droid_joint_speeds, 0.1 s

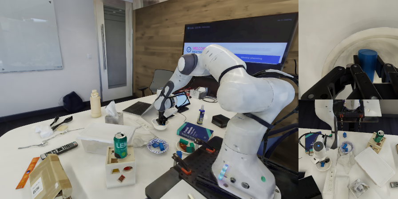R joints -26 65 2 -84 -21 152 -8, 624 -287 25, 0 -14 -99, 0 99 -14, 29. Camera -100 559 650, 69 -64 -34, -67 -74 4

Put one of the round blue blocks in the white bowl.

[0.00, 0.00, 0.00, 0.01, 0.00, -0.01, 0.00, 1.00]
